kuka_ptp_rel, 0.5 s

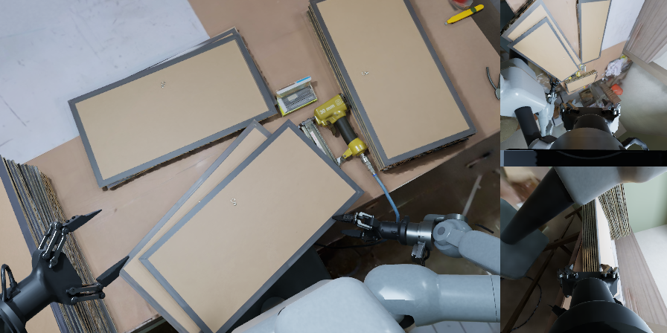R joints -16 -39 -84 128 -48 29 36, 183 -261 69, 55 69 -47, 49 19 85, 89. L joints 44 51 -37 -86 75 6 -86, 335 189 643, 27 -81 -52, 87 -2 49, 89. Camera 178 29 1363, 21 -11 -97, -47 -88 0

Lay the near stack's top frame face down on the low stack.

R: PTP_REL {A1 3.63, A2 0.75, A3 -5.06, A4 -2.33, A5 -8.79, A6 -2.34, A7 11.89}
R: GRIP(44.9)
